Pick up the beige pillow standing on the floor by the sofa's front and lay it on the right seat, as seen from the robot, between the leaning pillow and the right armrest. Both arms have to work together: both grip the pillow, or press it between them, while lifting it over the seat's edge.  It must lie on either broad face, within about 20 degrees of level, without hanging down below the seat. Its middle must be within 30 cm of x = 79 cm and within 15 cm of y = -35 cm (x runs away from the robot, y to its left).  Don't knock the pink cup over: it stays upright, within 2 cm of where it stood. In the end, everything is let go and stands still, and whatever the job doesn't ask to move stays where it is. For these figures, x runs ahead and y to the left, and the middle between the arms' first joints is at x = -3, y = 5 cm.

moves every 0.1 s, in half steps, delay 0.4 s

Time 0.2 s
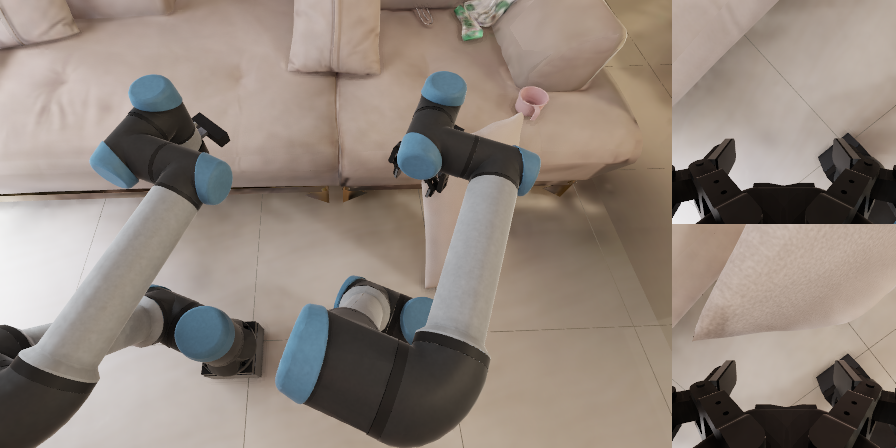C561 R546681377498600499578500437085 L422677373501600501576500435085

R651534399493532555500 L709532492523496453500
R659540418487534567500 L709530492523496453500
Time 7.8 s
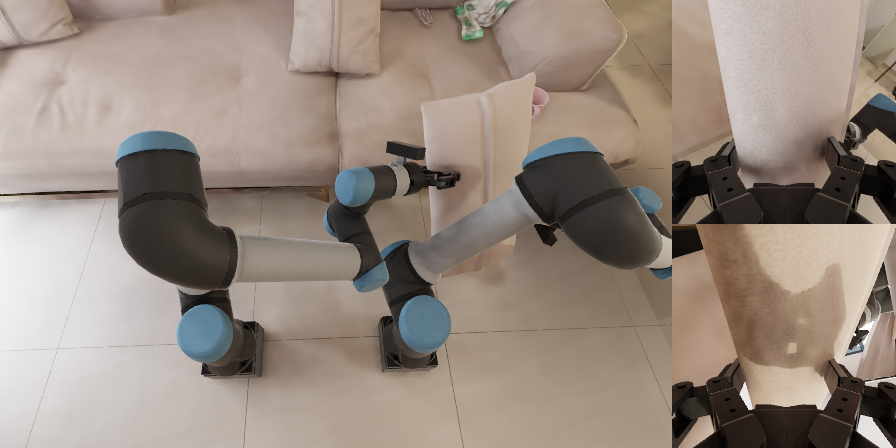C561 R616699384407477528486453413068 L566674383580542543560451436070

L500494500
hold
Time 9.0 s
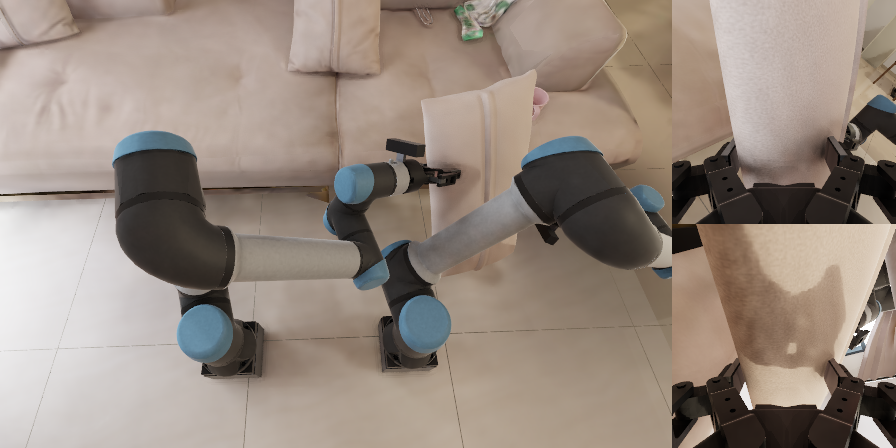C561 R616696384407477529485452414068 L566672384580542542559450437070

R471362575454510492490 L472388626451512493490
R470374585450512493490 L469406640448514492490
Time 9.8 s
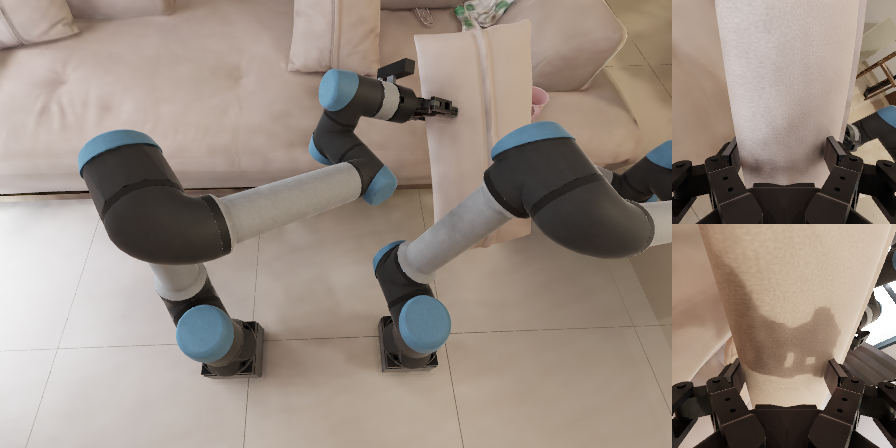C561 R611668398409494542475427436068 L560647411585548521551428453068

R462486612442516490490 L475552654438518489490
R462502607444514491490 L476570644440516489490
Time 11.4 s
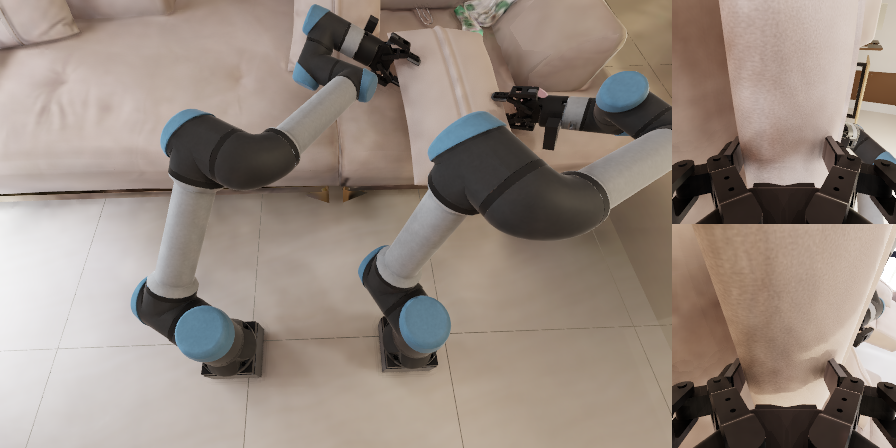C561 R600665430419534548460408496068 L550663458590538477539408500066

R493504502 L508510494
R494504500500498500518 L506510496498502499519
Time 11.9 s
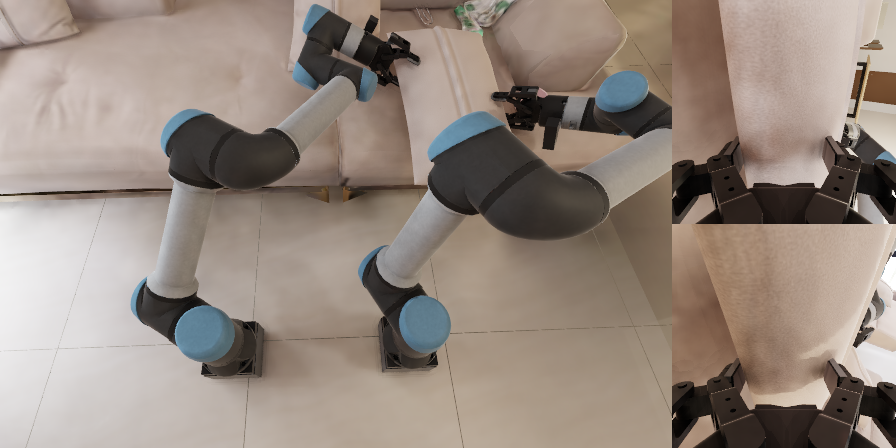C561 R600665431419534548460408497068 L550663458590538477539408500066

R543500462498498499517 L449494488498502499518
R564498444 L425486484
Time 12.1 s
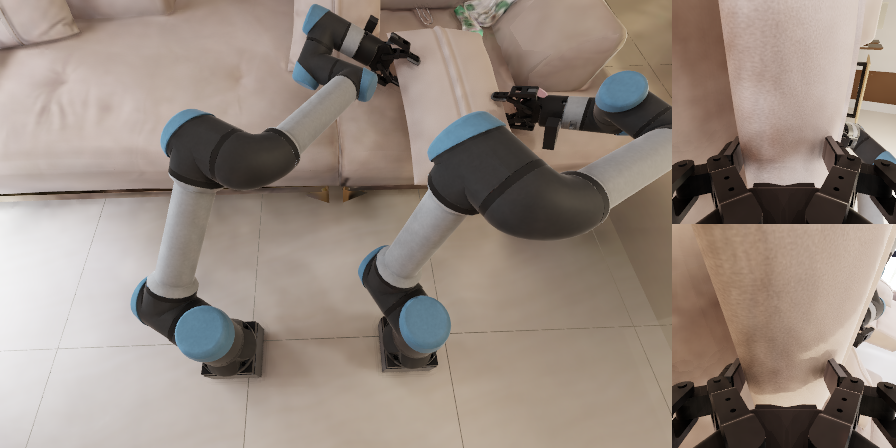C561 R600665431419534548460408497068 L550663458590537477539408500066

R585490422 L404472478
R599482401 L389458473
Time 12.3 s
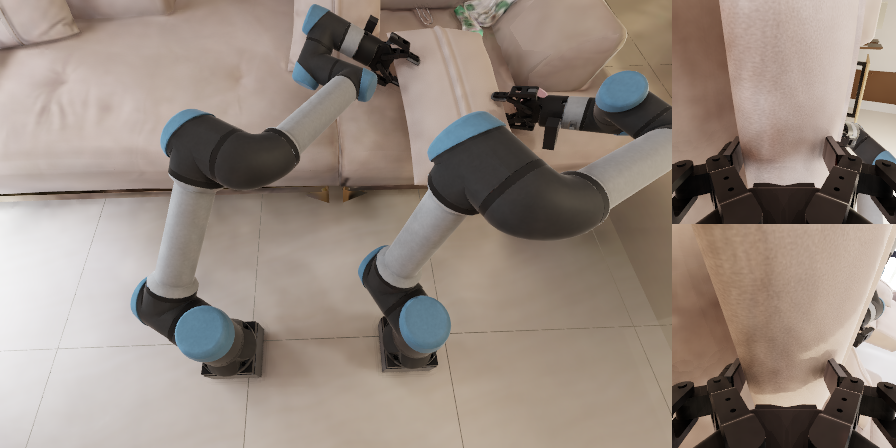C561 R601665430419534548460408496082 L550663458590537476538408500082

R592456386 L397436472
R580432378 L409416474
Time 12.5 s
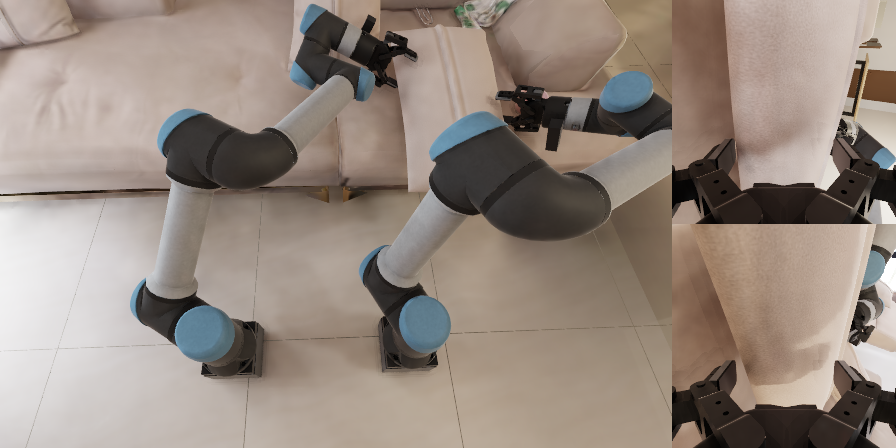C561 R603665428419534548460409496085 L546662457590537476538407500085

R546402383 L445398482
R516378391 L476386491
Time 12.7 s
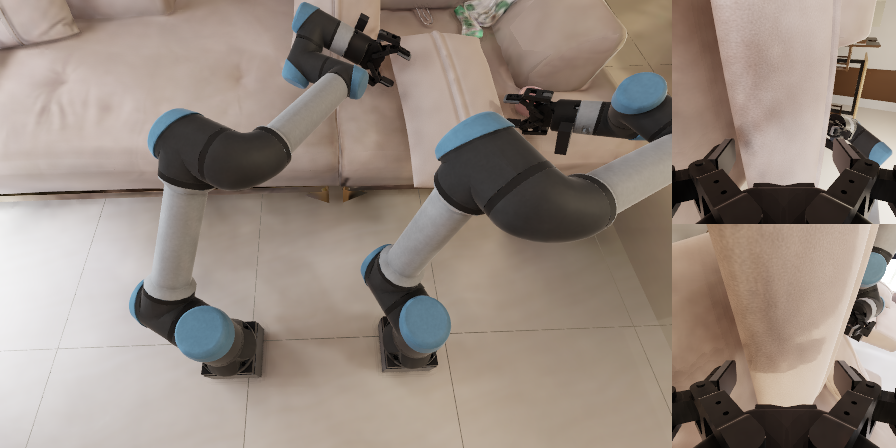C561 R609664423419534548459409497085 L540659456590537476538407500085

R485368410 L506388502
R465364426 L526392509
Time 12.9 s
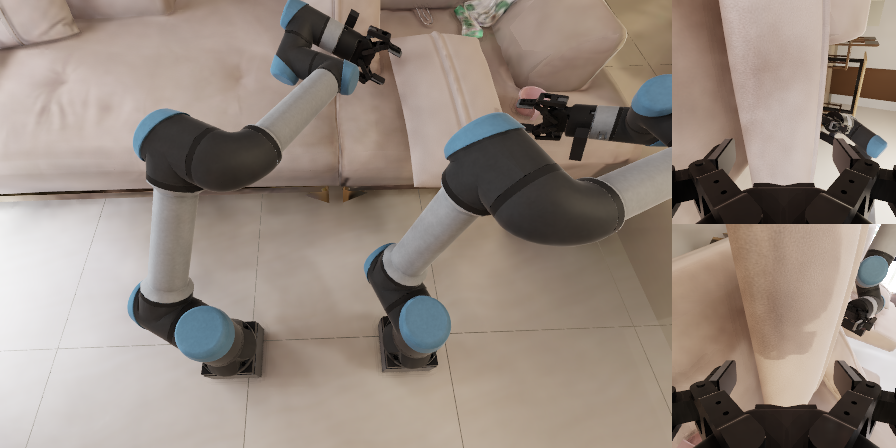C561 R614661416419534548459409497085 L534654454590537476538407500085

R462392446 L530418511
R467418463 L530446511
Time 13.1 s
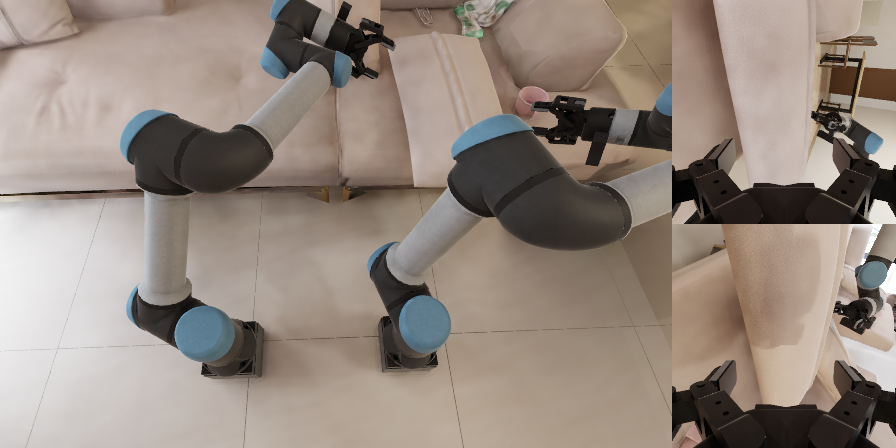C561 R617655409419534547460409497085 L531648453590537476538407500085

R476450477 L523474508
R486472486 L517494506
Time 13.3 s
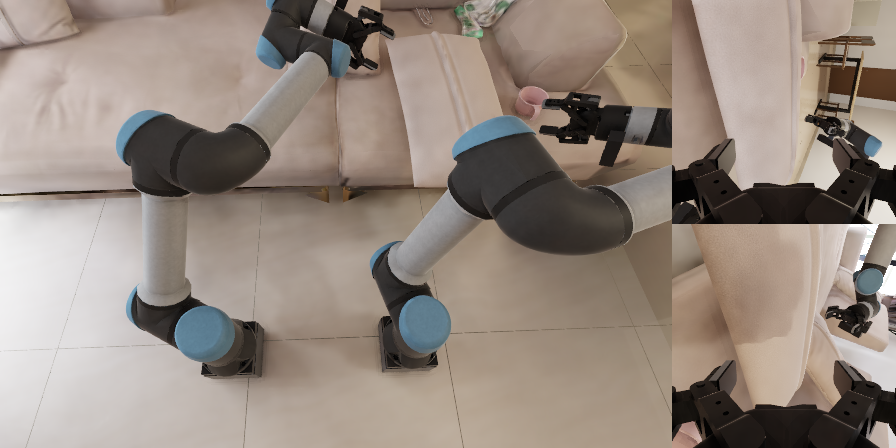C561 R616646404419534547460408497085 L531640453590536476537407500085

R492486493 L511506504
R495494496 L509514503
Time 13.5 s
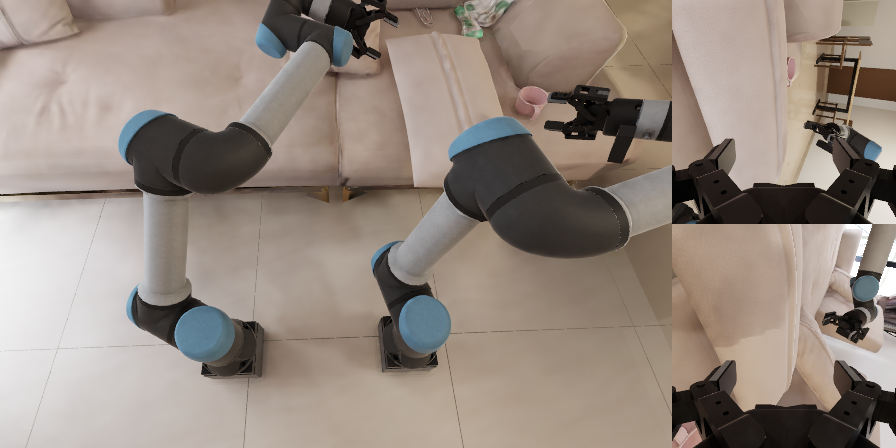C561 R614640401419534547460408497085 L533634454590536476537407500085

L508518503
L508520503
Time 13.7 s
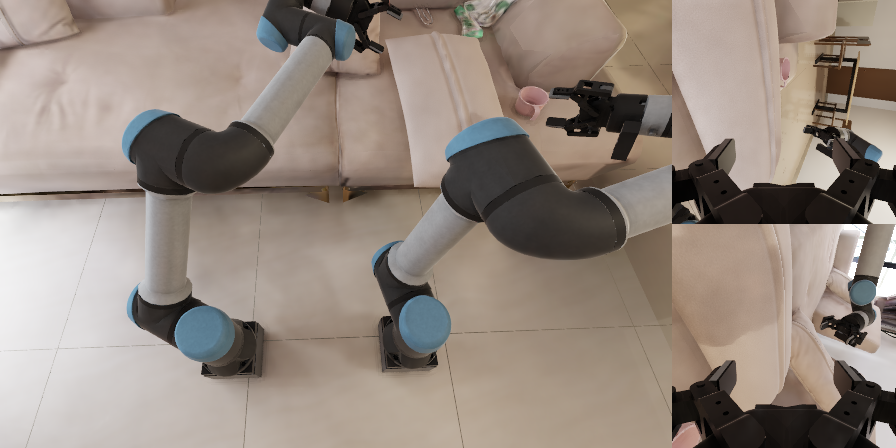C561 R612637400419534547460408497085 L534631454590536476537407500085

L506518502
L506514502
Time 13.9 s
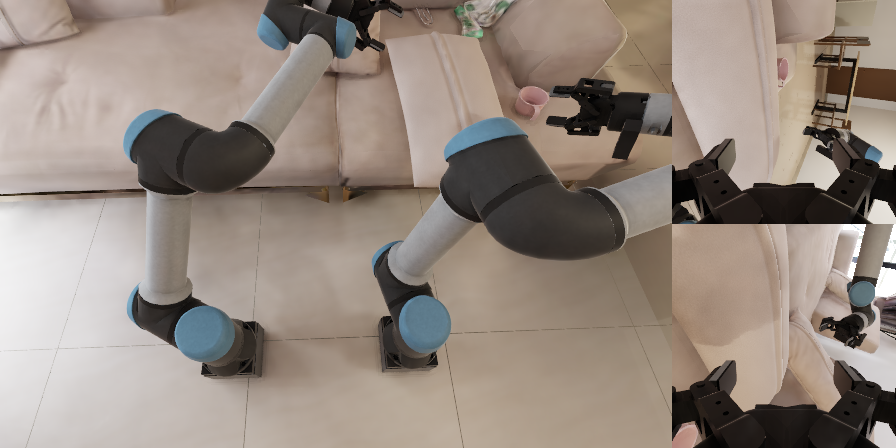C561 R612636400419534547460408497085 L534631454590536476537407500085

L504510501
L502506501
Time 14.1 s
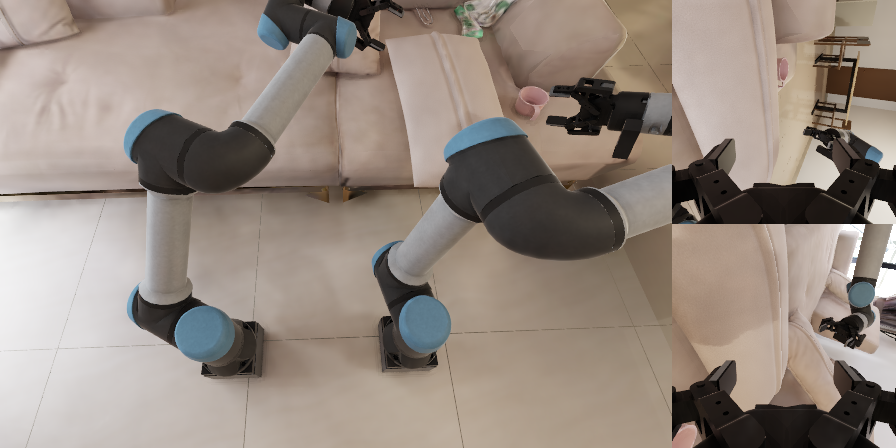C561 R612636399419534547460409497085 L534631454590536476537407500085

hold
hold
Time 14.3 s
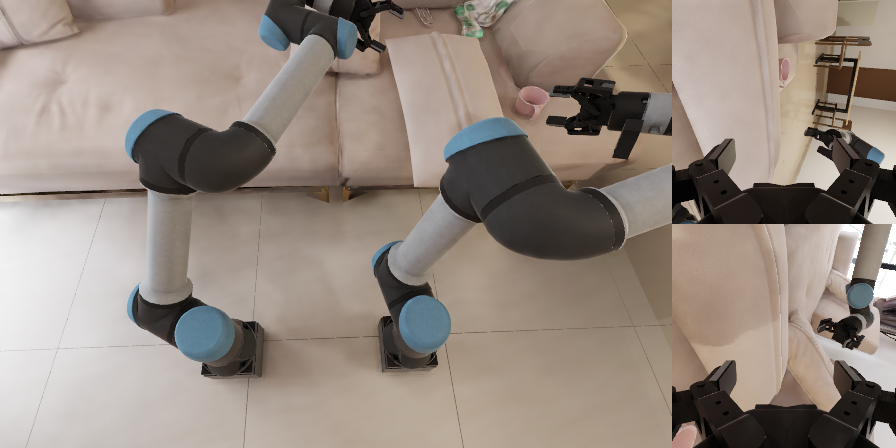C561 R612636399419534547460409497085 L535632455590537476538407500085

hold
hold
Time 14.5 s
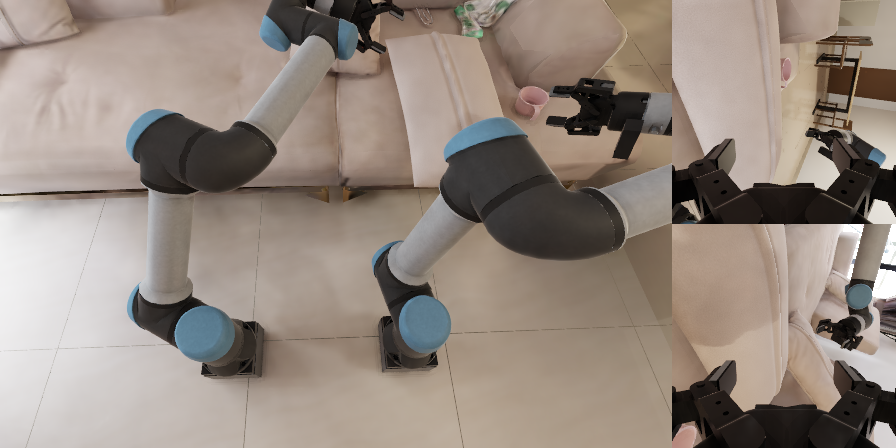C561 R612636399419534547460409497085 L535633455590537476538408500085

L498496499
L498496499
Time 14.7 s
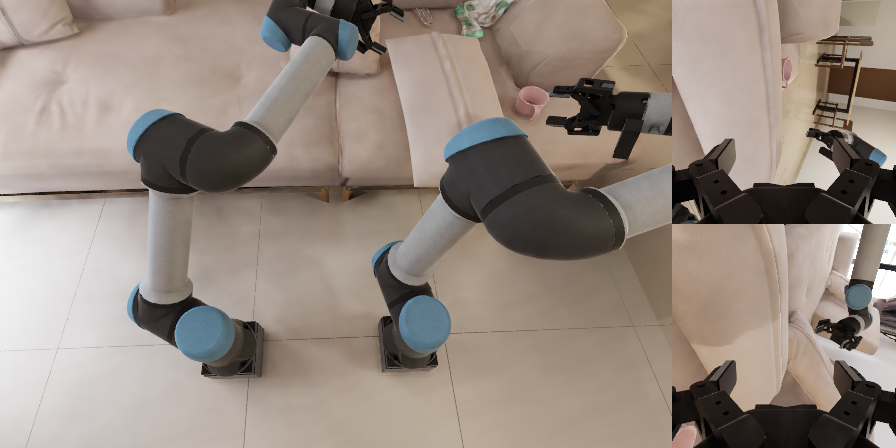C561 R612636399419534547460409497085 L535633455590537476538408501085

L498496499
L498496499
L498496499
L498496499
L498496499
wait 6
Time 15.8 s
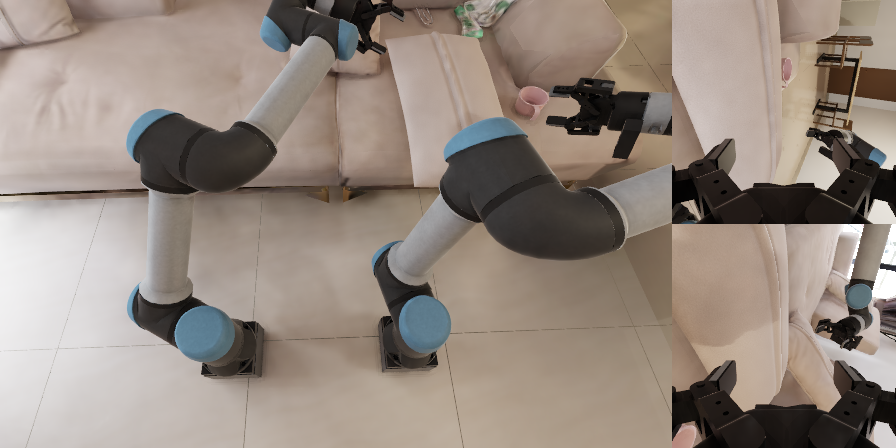C561 R612636399419534547460409497085 L535633455590537476538408501085

hold
hold
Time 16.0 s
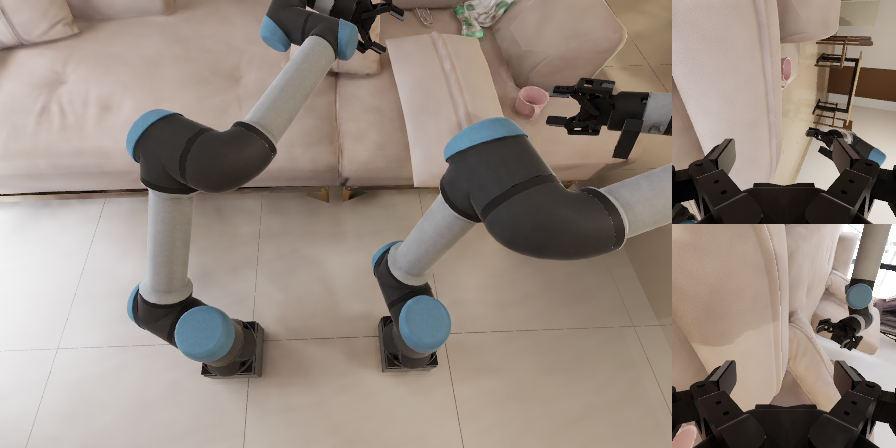C561 R612636399419534547460409497085 L535633455590537476538408501085

hold
hold
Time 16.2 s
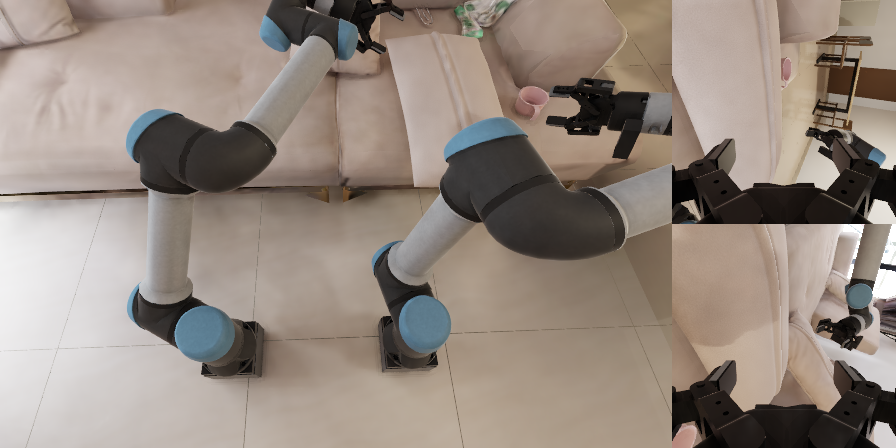C561 R612636399419534547460409497085 L535633455590537476538408500085

hold
hold
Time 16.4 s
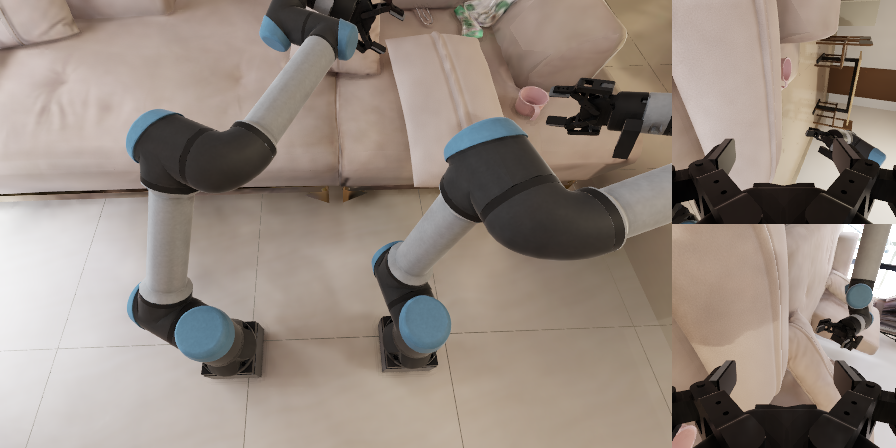C561 R612636399419534547460409497085 L535633455590537476538408500085

hold
hold
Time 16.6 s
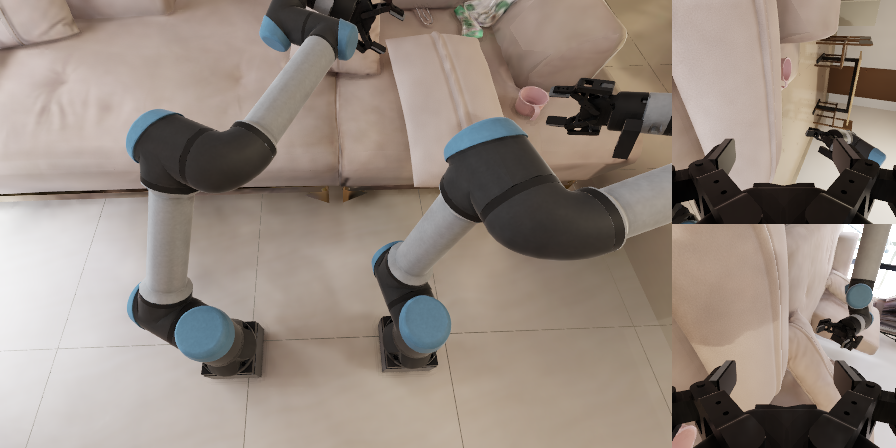C561 R612636399419534547460409497085 L535633455590537476538408500085

hold
hold
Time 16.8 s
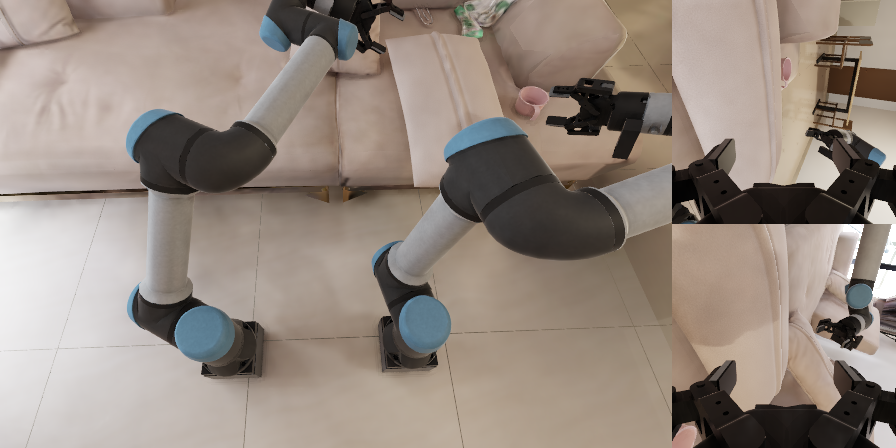C561 R612636399419534547460409497085 L535633455590537476538408500085

done
